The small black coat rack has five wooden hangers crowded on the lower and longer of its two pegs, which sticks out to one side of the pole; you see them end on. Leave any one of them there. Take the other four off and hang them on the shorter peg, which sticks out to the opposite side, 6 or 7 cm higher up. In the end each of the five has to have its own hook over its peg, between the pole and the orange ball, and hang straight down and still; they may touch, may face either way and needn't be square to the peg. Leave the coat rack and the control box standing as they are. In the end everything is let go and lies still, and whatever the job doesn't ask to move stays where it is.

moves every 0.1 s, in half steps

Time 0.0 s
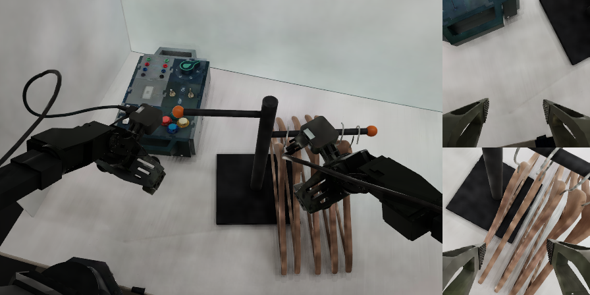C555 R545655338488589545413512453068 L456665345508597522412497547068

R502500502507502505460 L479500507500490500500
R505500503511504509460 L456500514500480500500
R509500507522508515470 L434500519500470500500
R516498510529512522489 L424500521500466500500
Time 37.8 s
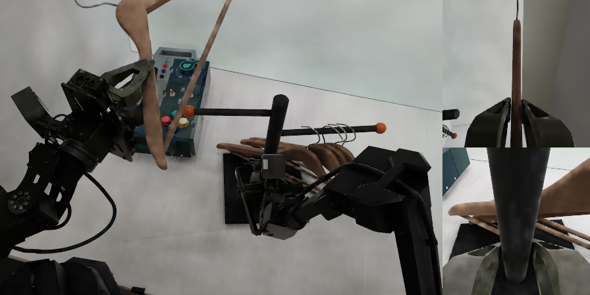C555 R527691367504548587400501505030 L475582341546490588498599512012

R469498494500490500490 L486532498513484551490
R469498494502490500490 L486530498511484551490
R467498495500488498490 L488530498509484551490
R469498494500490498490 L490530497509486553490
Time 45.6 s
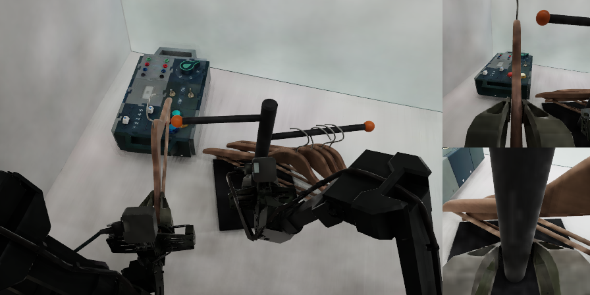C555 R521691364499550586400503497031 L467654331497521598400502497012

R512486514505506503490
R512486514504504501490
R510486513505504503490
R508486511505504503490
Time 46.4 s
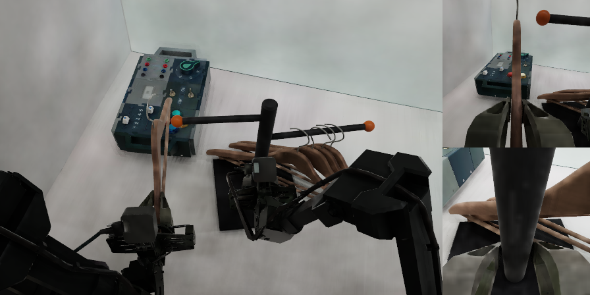C555 R521691364499550587400503497031 L467654331497521598400502497012

R510486511503504504490
R510486513505504503490
R508486511505504503490
R510486511505504503490
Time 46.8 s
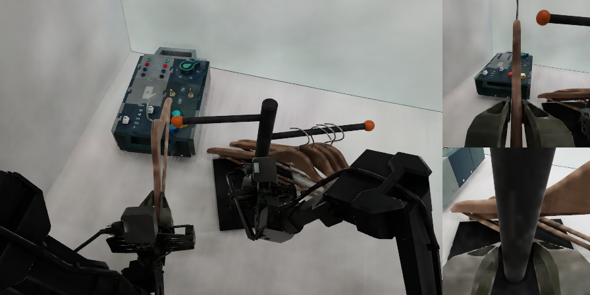C555 R521691364499550587400503497031 L467654331497521598400502497012

R508486511503506504490
R508486511503506504490
R507486509503506504490
R508484511503508504490
R506482513505510503490
R502482514505512503490
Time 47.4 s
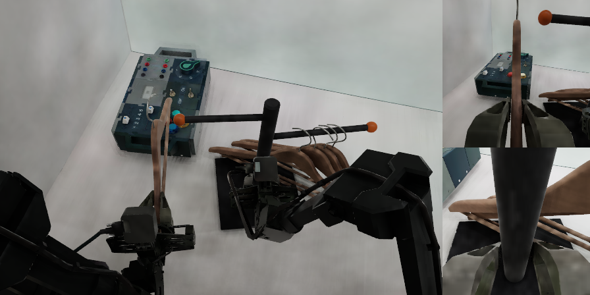C555 R523691365502550586400503500031 L467654331497521598400502497012

R496482515505512503490
R490480516505510503490
R484482514505508503490
R477484511506504503490
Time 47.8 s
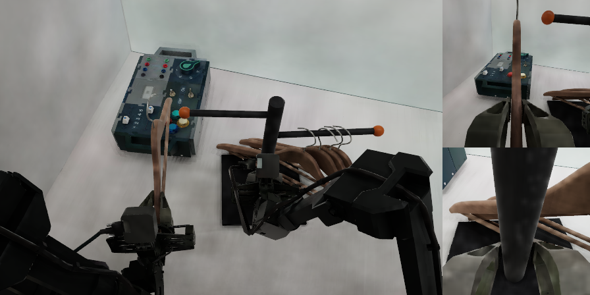C555 R525691366509551585400504508031 L467654331497520598400502497012

R500500500500500500490
R500500500500500500490
R496488501
R496478501
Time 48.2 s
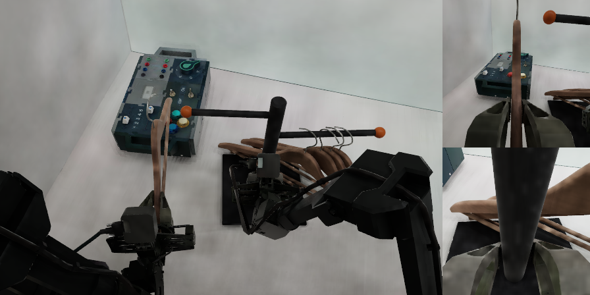C555 R526691366510551585400504509031 L467654331497520598400502497012

R496468501
R494458501
R492448503
R490438503505498505490
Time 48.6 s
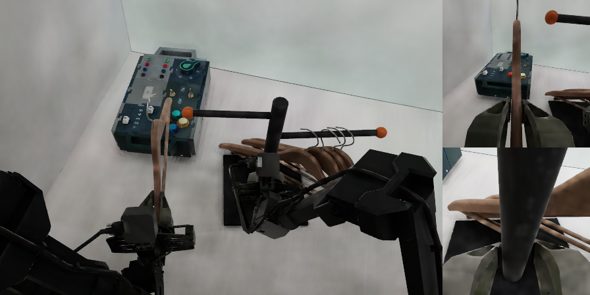C555 R527690365512553584401507509032 L467654331497520598400502497012

R489428506505498507490
R487418506507498509490
R483408508510498511490
R481400511512496512490
